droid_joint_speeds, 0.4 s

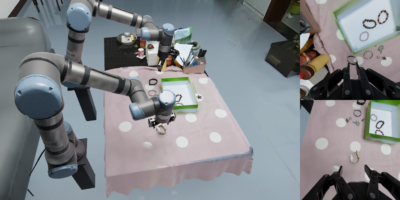R joints -80 -99 -116 -52 106 -87, 502 -276 118, 1 28 -96, 99 11 4, 76. L joints -92 -112 -89 -75 95 27, 592 172 150, -10 10 -99, -50 -87 -3, 24. Camera 337 -904 996, 12 68 -72, 99 -17 0

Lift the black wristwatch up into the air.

[0.00, 0.00, 0.00, 0.00, 0.00, 0.00, 0.13, 0.09, -0.11, -0.36, 0.45, 0.09, 0.38, 0.73]
